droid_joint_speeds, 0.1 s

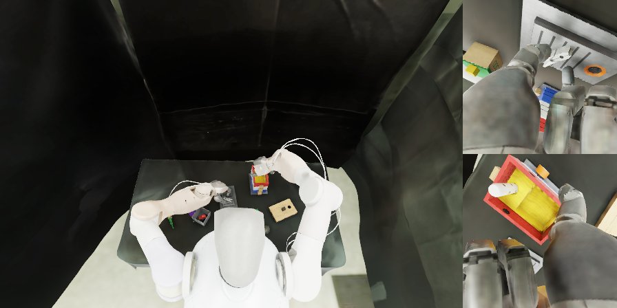R joints 123 -19 -68 72 -122 -37 24, 563 -158 173, 50 -13 -85, -3 -99 13, 93, tips -62 -44 199, -61 -156 198, -22 -78 97, -3 -80 91, 16 -85 80. L joints 78 -37 -16 84 -94 2 -6, 458 50 35, -10 -24 -96, 93 -36 -1, 29, tips -44 78 195, -43 116 196, -25 78 97, -3 80 93, 15 86 83. Camera -113 10 1352, 56 0 -83, 0 -100 -1

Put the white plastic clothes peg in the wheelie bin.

[0.00, 0.00, 0.00, 0.00, 0.00, 0.00, 0.00, 0.00, 0.000, 0.000, 0.000, 0.000, 0.000, 0.000, 0.000, 0.000, 0.000, 0.000, 0.000, 0.000, 0.000, 0.000, 0.000, -0.04, 0.02, -0.02, -0.03, -0.02, -0.04, 0.00, 0.71, 0.000, 0.000, 0.000, 0.000, 0.000, 0.000, 0.000, 0.000, 0.000, 0.000, 0.000, 0.000, 0.000, 0.000, 0.000]
